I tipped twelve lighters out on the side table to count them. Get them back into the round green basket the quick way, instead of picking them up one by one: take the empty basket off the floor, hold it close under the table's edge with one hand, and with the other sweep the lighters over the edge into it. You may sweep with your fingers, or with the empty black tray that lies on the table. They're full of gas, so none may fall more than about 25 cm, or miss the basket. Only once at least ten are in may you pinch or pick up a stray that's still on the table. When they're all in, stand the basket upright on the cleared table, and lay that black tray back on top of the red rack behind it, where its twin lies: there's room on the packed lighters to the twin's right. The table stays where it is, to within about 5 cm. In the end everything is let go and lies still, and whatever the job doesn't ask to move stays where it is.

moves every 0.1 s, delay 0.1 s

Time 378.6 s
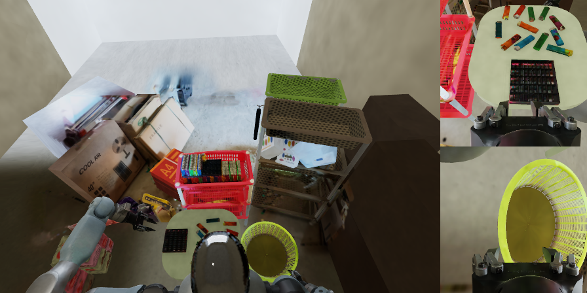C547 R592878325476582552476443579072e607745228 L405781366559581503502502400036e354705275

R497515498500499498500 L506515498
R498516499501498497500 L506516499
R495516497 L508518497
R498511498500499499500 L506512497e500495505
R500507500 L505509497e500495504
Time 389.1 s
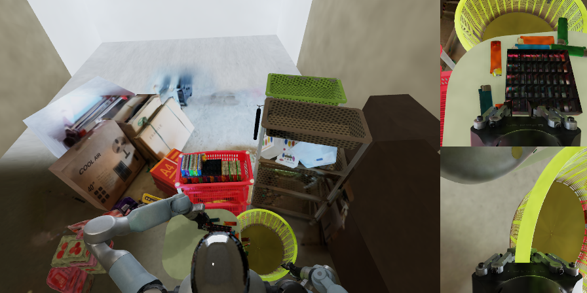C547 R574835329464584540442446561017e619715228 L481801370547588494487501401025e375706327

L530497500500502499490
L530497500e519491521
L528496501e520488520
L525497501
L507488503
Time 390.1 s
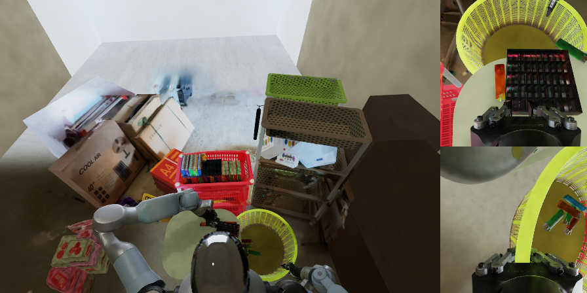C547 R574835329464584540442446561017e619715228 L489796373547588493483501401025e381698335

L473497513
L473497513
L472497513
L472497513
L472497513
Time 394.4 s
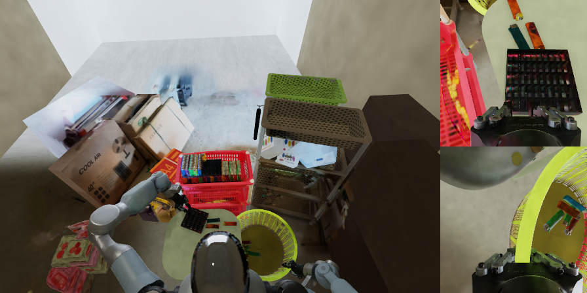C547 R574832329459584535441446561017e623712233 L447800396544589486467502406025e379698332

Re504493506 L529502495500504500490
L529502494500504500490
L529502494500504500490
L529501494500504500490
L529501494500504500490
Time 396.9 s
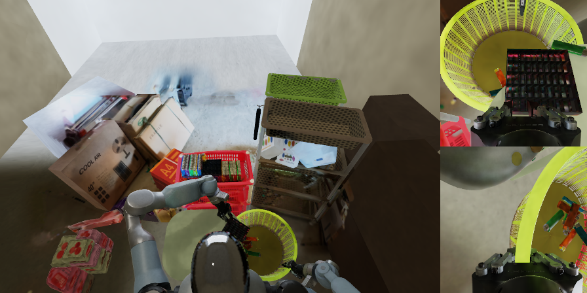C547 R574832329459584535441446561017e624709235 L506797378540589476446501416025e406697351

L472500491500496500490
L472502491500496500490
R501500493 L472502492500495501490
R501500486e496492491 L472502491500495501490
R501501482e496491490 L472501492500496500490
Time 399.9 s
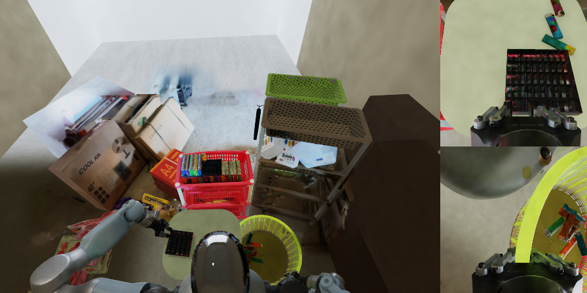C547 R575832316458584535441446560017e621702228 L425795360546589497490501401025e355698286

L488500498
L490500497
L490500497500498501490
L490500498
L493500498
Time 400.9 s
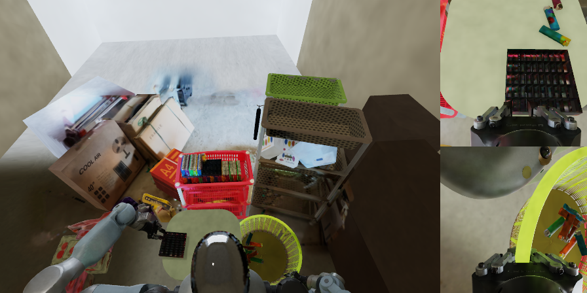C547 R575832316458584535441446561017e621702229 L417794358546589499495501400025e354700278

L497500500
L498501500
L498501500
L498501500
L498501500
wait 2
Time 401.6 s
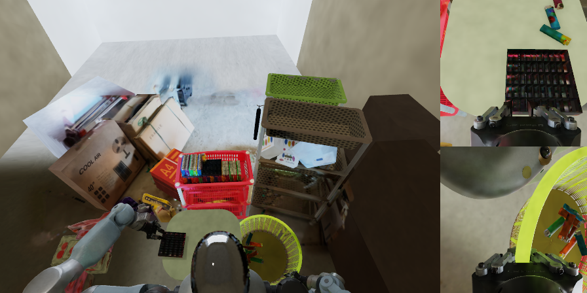C547 R575832316458584535441446561017e621702229 L416794358546589499496501400025e354701277

hold
R499501499 L507507496500499500490
R498502498500499499490 L515513491500498500490
R497503496 L522517487499498500490
R496503496500498499490 L524516489
R496503497 L527510490499499500490
R495502498500498499490 L530504490499498499490
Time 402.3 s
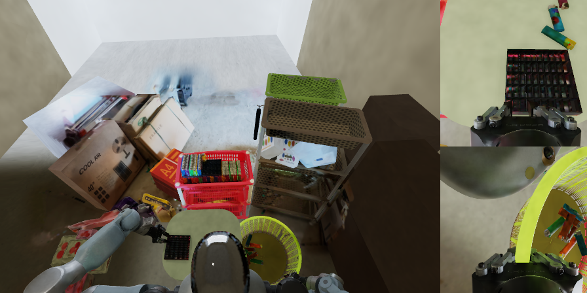C547 R575833315459585534440447560017e621702229 L423800355545589502500502400025e354701277

R496501499 L532500491
R497500499 L531500491500499500490
L531500492
L531500491499499499490
L531500492
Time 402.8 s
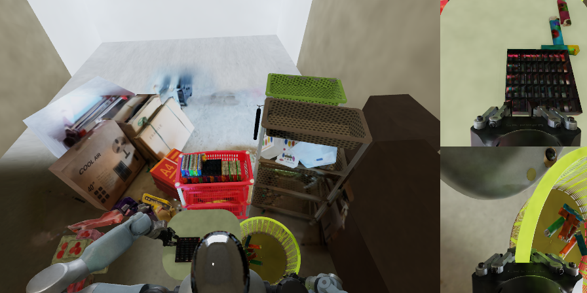C547 R574834315460585534439447559017e621702229 L437801352546589504504502400025e354700281

L530500492500499500490
L531500493500499500490
L531500493500499499490
L530500494500499500490
L530499493499499500490
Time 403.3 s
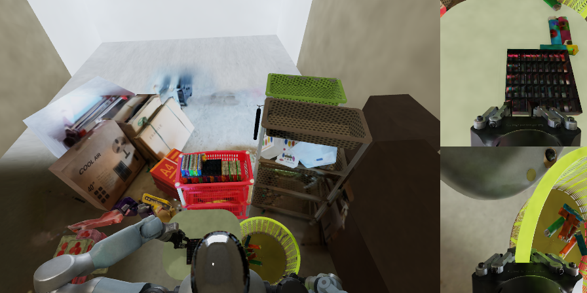C547 R574834315459585534438447559017e621702229 L451801349545589505508502400025e356700289

L531499494500499499490
L530500495
L531500494499499500490e508494529
L531499495499499500490e510492532
L529500495500499500490
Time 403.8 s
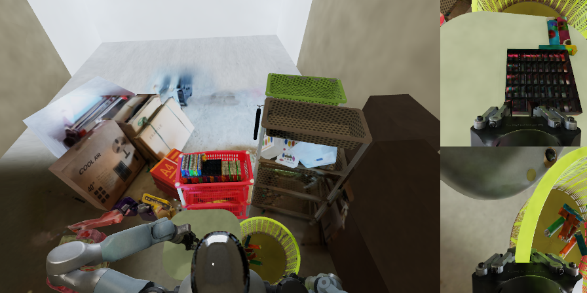C547 R574834315460585534438447559017e621702229 L465801348546589507512501401025e359699301

L528500495
L530500495500499500490
L530500496e518490535
L530500496500499500490e521487537
L527500498
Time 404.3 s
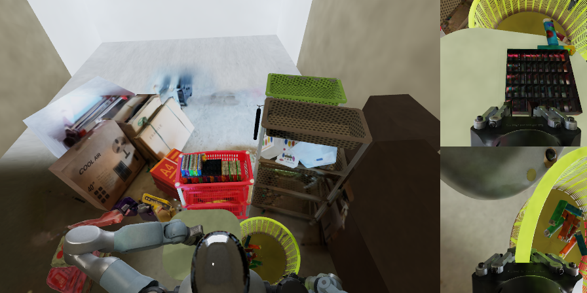C547 R574834314460585534438448559017e621702229 L480801347546589509516501401025e366697316

L528500497500499500490
L529500498
L529500498499499500490e529487533
L528500501e532481534
L513486506
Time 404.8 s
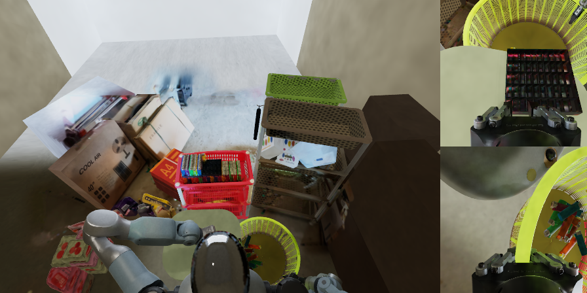C547 R574834314460585534438448559017e621702229 L494801346545589509519500402025e377694330

L502472507
L501477506e504470496
L501484512501499499490e508468499
L496487518501498500490
L496485527
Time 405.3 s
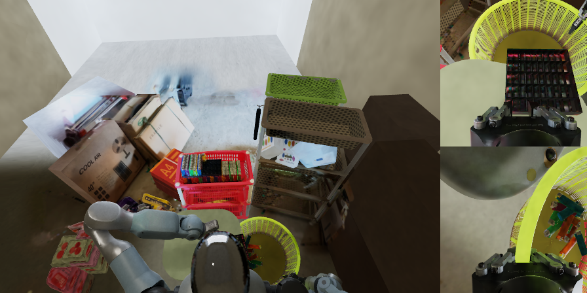C547 R574834315460585534438448559017e621702229 L496792350545589510520501402025e383682332

L497485526500498499490e508474497
L498484528501497499490e512470498
L495485528502497500490
L496485526
L497485526500498499490e512477498
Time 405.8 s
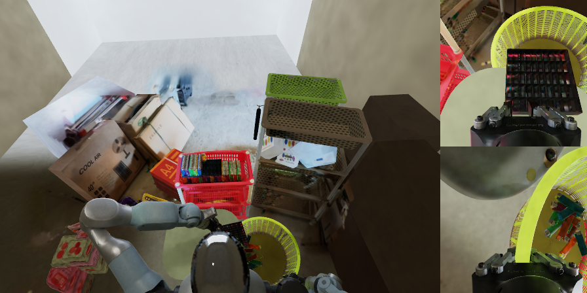C547 R574834315460585534438447559017e621702229 L495784362546588512523501403025e385672331

L498484528501497499490e515473499
L495486528501497501490
L496486527501497500490
L497485527
L498484526500498499490e514480499
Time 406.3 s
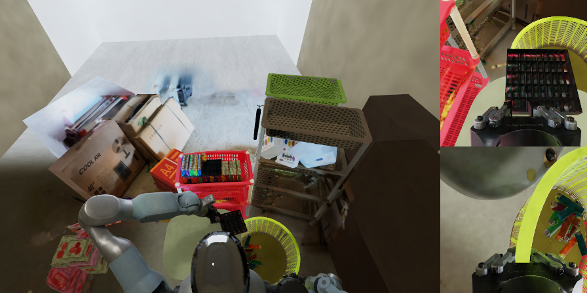C547 R574834315460585534438447559017e621702229 L494777375547587515528501404025e389664330

L498483527501498499490e517477499
L495485528501497500490
L496485527501497500490
L497485526501497500490
L499484526e515486501
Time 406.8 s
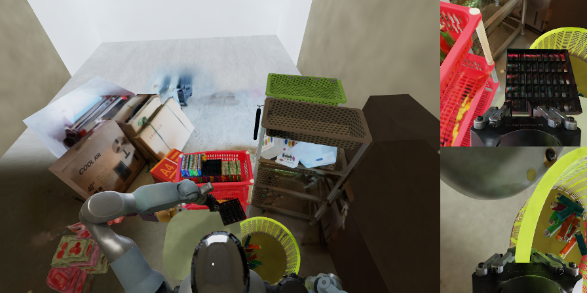C547 R574834315460585534438447559017e621702229 L493769388547586517532501405025e394658329

L500490516e516485500
L497492516501498500490
L497493514
L498492515
L499494510e512490500
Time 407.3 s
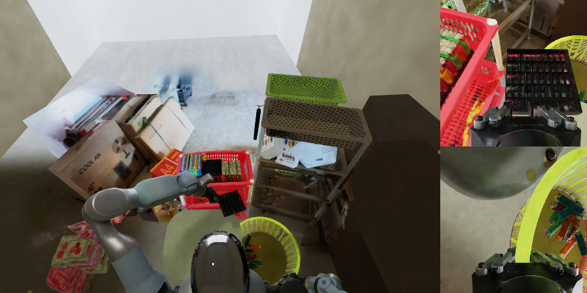C547 R574834315460585534438447559017e621702229 L493764396548586518534501406025e398654329

L500495508500499499490e513488500
L499496508
L498497508
L499497506
L499498504
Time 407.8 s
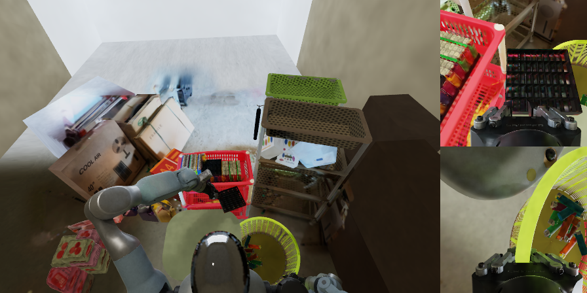C547 R574834315460585534438447559017e621702229 L492761400549585519535501406025e402651329

L499498504e509493500
L500498504500499500490e511491500
L499498505
L499499503
hold
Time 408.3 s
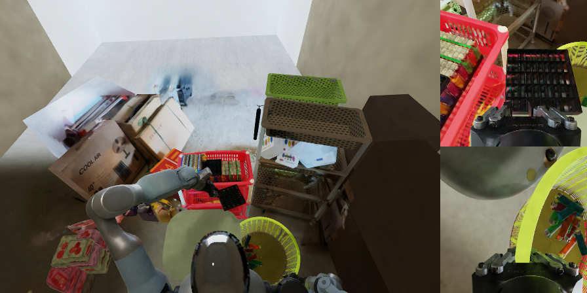C547 R574834315460585534438447559017e621702229 L492760402549585519536501407025e405649329

hold
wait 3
R511500502 L502500507500492500490
R522501505500501500490 L504500513501485500490
R532502506 L506500512501483500490
R533503505 L507501511500483500490
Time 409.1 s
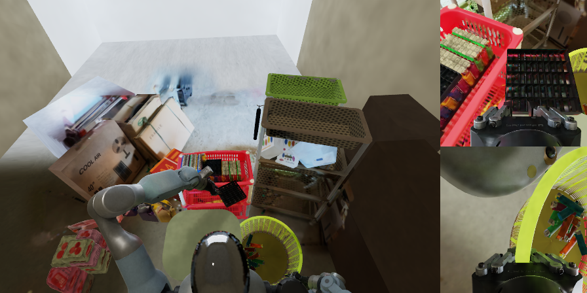C547 R578833316459585534439447559017e621702230 L493760407545585527550502413025e406649330

R532502505500501500490 L507501512500483500490e517493503
R532502505e507492513 L507501512500483500490e519493504
R533502505e508490515 L505501513501483500490
R533502504 L506500514501482500490
R523491503499503499490 L507502514500483500490
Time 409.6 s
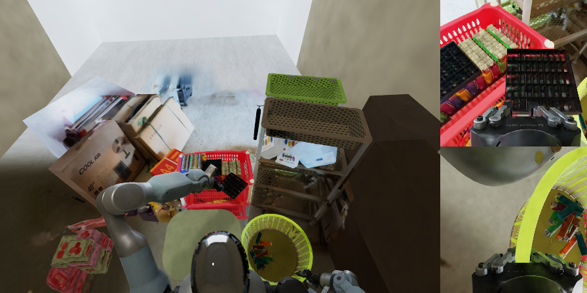C547 R593834318459584535440446559017e623700233 L495760414534584542576501435025e413647332

R514480505500504499490 L507502517501483500490
R502473505500503500490e492487487 L506502523501482500490e506519518
R495472504500503500490e492486487 L508502524501482500490e503526522
R492472503500503500490 L509503525500483498490
R492472502500503500490 L509503526500485499490
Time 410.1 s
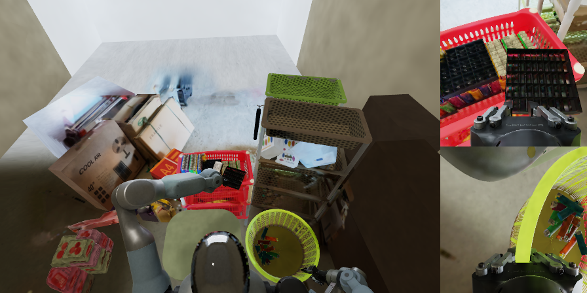C547 R597823320461585537444447563017e620695228 L498761425519584551593502463025e420653339

R492472503500502500490 L506503529501486500490e510527521
R492472503500502500490 L505503530501487500490e506534522
R492472503500502500490 L506506526500488498490
R492473503500502499490e486498482 L506504526501488499490
R491473503e487501483 L504503524501490500490e510528515
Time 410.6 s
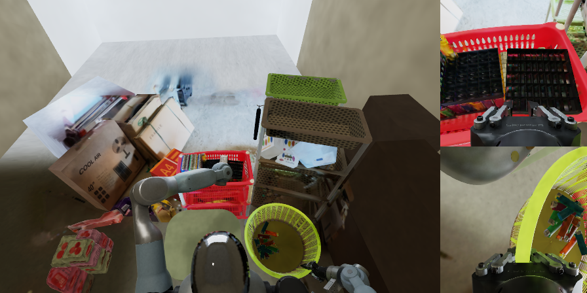C547 R593809322463585538447447566017e614690221 L500763438506583555599502487025e428664348

R489472506 L504503522501491499490e505533516
R489472506 L503508517499492498490
R489474503 L502509514500494499490
R489474503e491501490 L501510509500496500490e501526509
R489474504e492505489 L499511506e494530508
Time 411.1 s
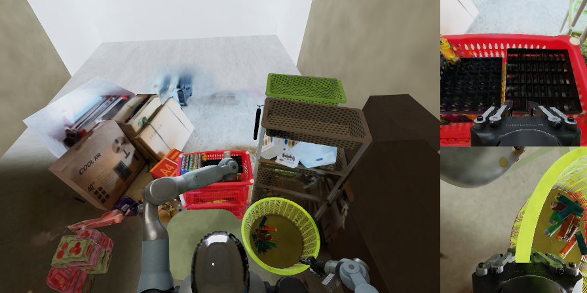C547 R588795324464585538447447567017e609688215 L502765447499582557600502500025e433675353

R488473507501498500490 L501512501
R487472506 L499509501
R482476505500496499490e500504499 L498507501e493520504
R478480506500494499490e504511502 L498507501e491525504
R473485510501491500490 L500509499
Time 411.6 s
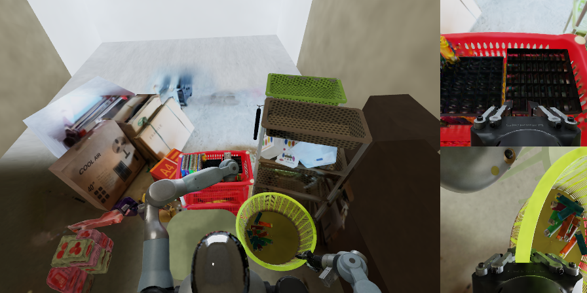C547 R580783326462585537445447565017e608689213 L501769449498582557600502501025e431685356

R474490510501490500490 L500507500
R474496508500490500490e517515518 L499506501e495520502
R473500508500491500490e518518520 L499506501e493525502
R472500510501490500490 L500507498
R472500508500490500490 L499502499
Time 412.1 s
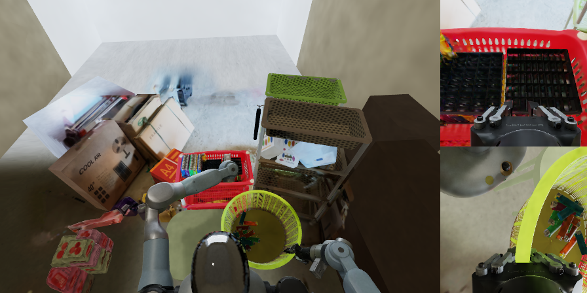C547 R566779331456584531435447554017e616695222 L502772449498583556600502501025e429693357

R473501508500490500490
R473500509500491500490 Le497513501
R474501508500491500490e518512534 Le496515501
R473501508500491500490e516512536 L501503498
R473501509500491500490
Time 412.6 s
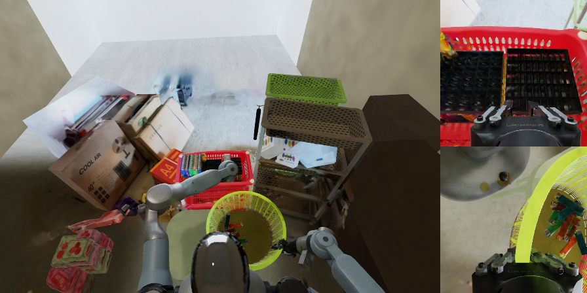C547 R552780335451584523427447542017e625698238 L501772449498583556600501501025e428697357

R473501509500491500490
R474501509500491500490
R474501509500492499490
R474502509500492499490
R474501510500492500490 Le499508500
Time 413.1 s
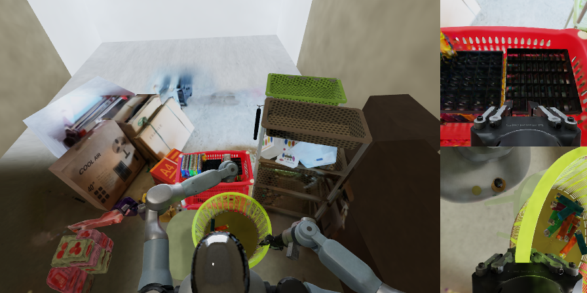C547 R538780339449585514421447529017e632701259 L501772449498583556600501501025e428698357

R475501511500492500490 Le499508500
R476502511500493500490
R475502511500493500490
R475502511500493500490
R474502511500492500490
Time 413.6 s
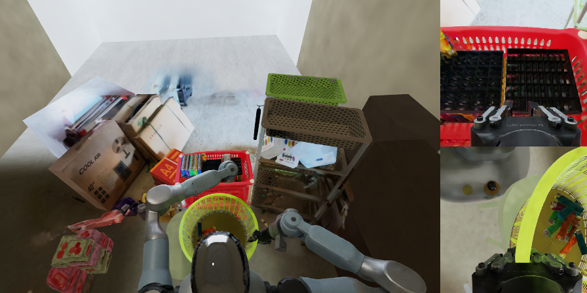C547 R524781344447584507418446518017e633702282 L501773449498583556600501501025e427699357

R475501512501493499490
R486500509501496499490
R488502507500497500490
R486504507500496500490
R484504506500496500490
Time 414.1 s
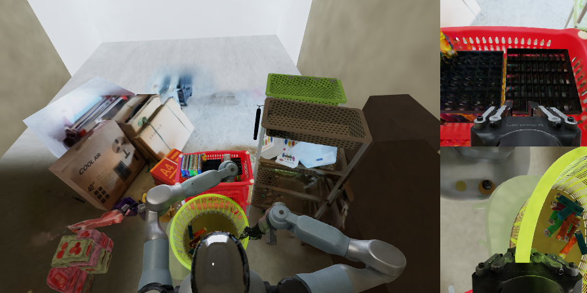C547 R514782347446584501416446509017e630703298 L501772449498583556600501501025e427700357

R492503505
R496506504
R496508503
R496508501
R497507501
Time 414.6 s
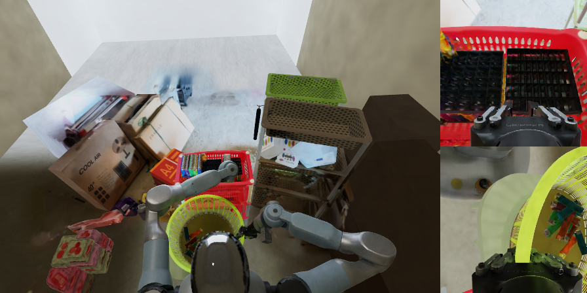C547 R510784348446584500416446506017e628704305 L501772449498583556600501501025e427700357

R498506502
R498505502
R498505502e497496506
R497506501e497496507
R499504502
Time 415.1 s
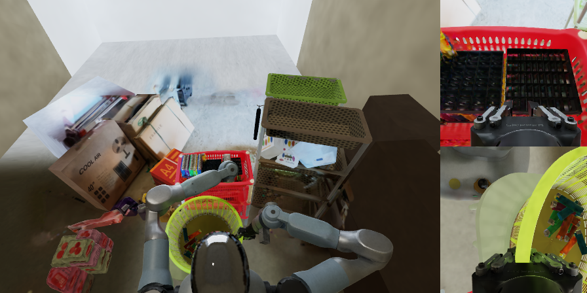C547 R508786348446584499416446507017e627704307 L501772449498583556600501501025e427700357

R500502503
R501501503
R501501502
R501501502
R501501502
R501500502
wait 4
R500500501500499500536 L500500500500500500514
R500500500500499500536 L500500500500500500507
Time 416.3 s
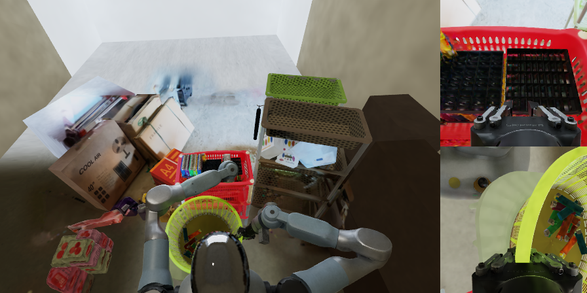C547 R508787349446584500416446507018e627703308 L501772449498583556600501501025e427700357

R500501499500500500531 L500500500500500500506
R500501498500500500513
hold
hold
hold
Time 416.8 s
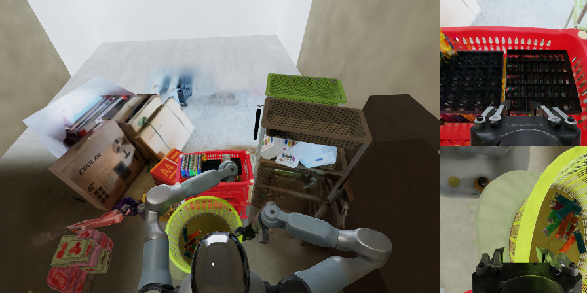C547 R508787349446584500416446506051e627703308 L501772449498583556600501501032e427699357

hold
R505494500 L500497500
R509487500 L500494500
R512478502501500500532 L500488499
R513474502501500500532 L501484499
R515473503501500500524 L502477496
R515474503501500500508 L502472493
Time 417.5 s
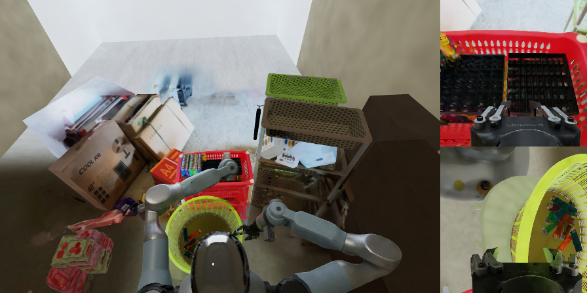C547 R513779348446584499416446507079e629701302 L501768448498583556600502502032e427697357

R515473504 L502468490501500500540
R514473503 L502468488501500500540
R509483504 L503480492500501499540
R503494504 L502491497500501499522
L500500499500500500510
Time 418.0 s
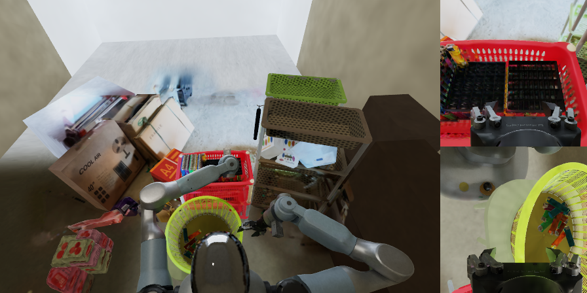C547 R519768349446584500416446506083e631700294 L501756444498583556600501501077e424692356

hold
hold
hold
hold
hold
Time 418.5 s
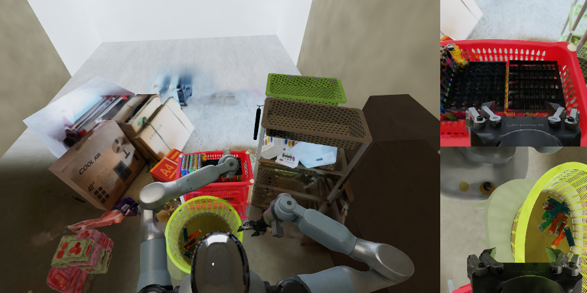C547 R519768349446584500416446506083e631700294 L501756444498583556600501502083e424692356

hold
hold
hold
hold
hold
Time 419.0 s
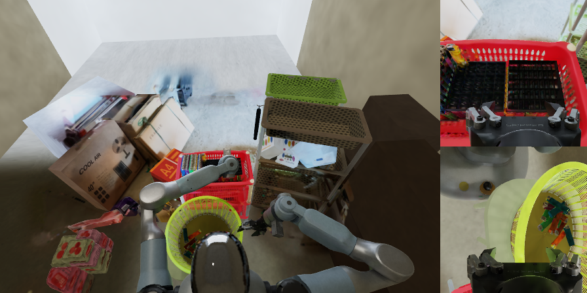C547 R519768349446584500416446506083e631700294 L501756444498583556600501501083e424692356

hold
hold
hold
hold
hold
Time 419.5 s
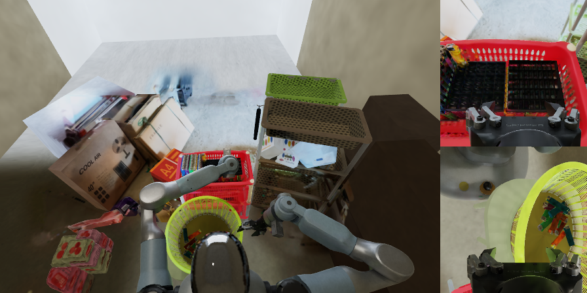C547 R519768349446584500416446506083e631700294 L501756444498583556600501501083e424692356

done
